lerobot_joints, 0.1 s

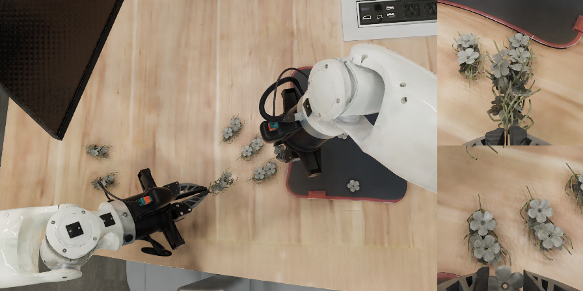R joints 0 -14 -22 -115 23 13 58, 295 -195 94, -10 41 -91, 97 24 0, 19. L joints 55 -32 1 -136 -48 27 24, 222 -41 73, 34 -69 -64, -89 -45 0, 3. Camera 120 -205 842, 24 16 -96, -1 -99 -17
{"right_j1.pos": 0.1, "right_j2.pos": -14.0, "right_j3.pos": -22.0, "right_j4.pos": -115.2, "right_j5.pos": 23.5, "right_j6.pos": 13.5, "right_j7.pos": 58.3, "right_grip.pos": 24, "left_j1.pos": 55.5, "left_j2.pos": -32.4, "left_j3.pos": 1.5, "left_j4.pos": -135.9, "left_j5.pos": -47.8, "left_j6.pos": 27.3, "left_j7.pos": 23.7, "left_grip.pos": 4}

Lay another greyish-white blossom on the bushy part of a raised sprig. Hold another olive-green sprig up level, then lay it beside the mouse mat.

{"right_j1.pos": 0.4, "right_j2.pos": -14.9, "right_j3.pos": -21.4, "right_j4.pos": -120.3, "right_j5.pos": 24.3, "right_j6.pos": 18.0, "right_j7.pos": 56.6, "right_grip.pos": 0, "left_j1.pos": 55.5, "left_j2.pos": -32.4, "left_j3.pos": 1.5, "left_j4.pos": -135.9, "left_j5.pos": -47.8, "left_j6.pos": 27.3, "left_j7.pos": 23.7, "left_grip.pos": 0}
